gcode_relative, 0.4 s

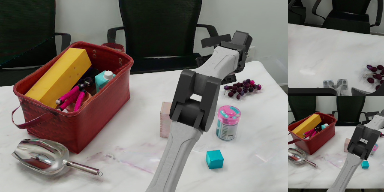R 375 -459 99, 75 -11 -65, -15 -99 0, 66. Camera -408 224 821, 70 -38 -60, -48 -88 0

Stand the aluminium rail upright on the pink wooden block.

G91 G1 X1.6 Y-1.0 Z1.4 A-0.3 B0.1 C-0.4 S25.4
